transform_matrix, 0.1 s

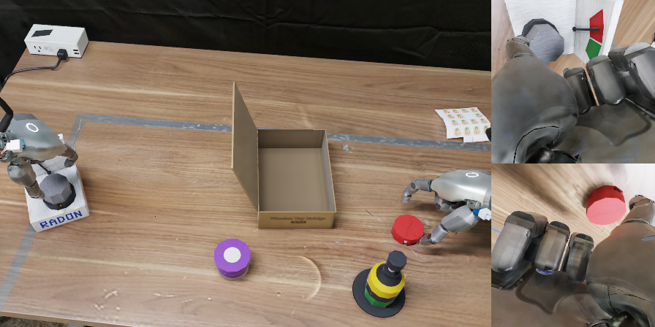R 526 -230 47, -7 25 -97, -96 -28 -1, 77, tips -53 -123 233, -50 -214 234, -13 -144 130, 6 -146 130, 25 -150 123. L 518 458 108, 8 24 -97, 95 -32 0, 67, tips -44 126 238, -44 203 237, -12 143 138, 9 144 134, 28 149 125. Camera 25 52 849, 60 6 -80, 9 -100 0
right matrix: 0.269 -0.961 -0.067 0.526 -0.927 -0.277 0.253 -0.230 -0.262 -0.006 -0.965 0.047; gripper: 0.077; thumb: -0.053 -0.123 0.233; index: -0.050 -0.214 0.234; middle: -0.013 -0.144 0.130; ring: 0.006 -0.146 0.130; little: 0.025 -0.150 0.123
left matrix: 0.307 0.948 0.079 0.518 0.917 -0.317 0.243 0.458 0.256 -0.003 -0.967 0.108; gripper: 0.067; thumb: -0.044 0.126 0.238; index: -0.044 0.203 0.237; middle: -0.012 0.143 0.138; ring: 0.009 0.144 0.134; little: 0.028 0.149 0.125

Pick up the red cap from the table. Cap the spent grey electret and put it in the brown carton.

right matrix: 0.268 -0.961 -0.067 0.527 -0.926 -0.276 0.256 -0.228 -0.264 -0.007 -0.964 0.046; gripper: 0.080; thumb: -0.052 -0.123 0.234; index: -0.049 -0.214 0.234
left matrix: 0.307 0.949 0.075 0.518 0.918 -0.316 0.241 0.458 0.253 -0.006 -0.968 0.103; gripper: 0.070
